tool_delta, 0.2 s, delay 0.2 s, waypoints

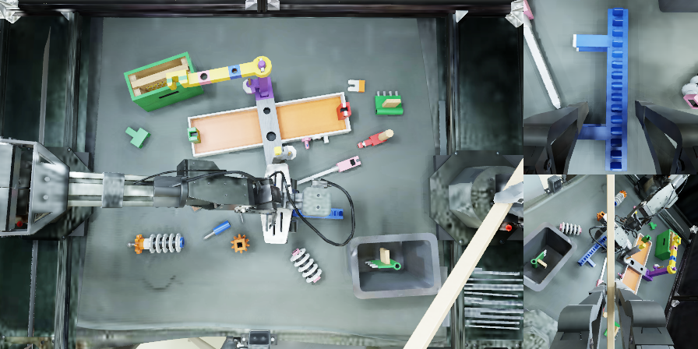R 290 380 -4, -68 73 -1, -50 -46 73, 8. L 67 693 -23, 49 86 -14, -4 -14 -99, 47. Camera 717, 0 100 7, 100 0 0

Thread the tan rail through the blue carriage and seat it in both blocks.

R501502503500499499492 L498506504498500501501
